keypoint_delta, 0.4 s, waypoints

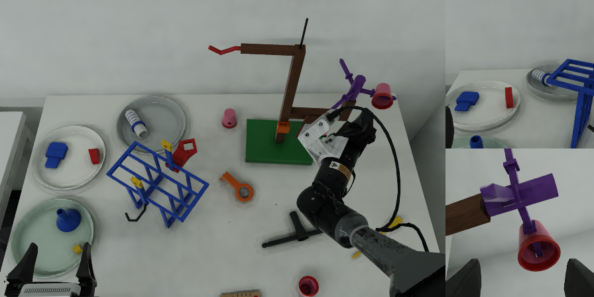R 272 671 445, 49 8 87, 34 -93 -11, 52. L -294 713 195, -2 8 100, 100 2 2, 89. Camera 912, 0 87 50, 100 0 0

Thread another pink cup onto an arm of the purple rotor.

R417505476445516511489531513 L500500500500500500500500500
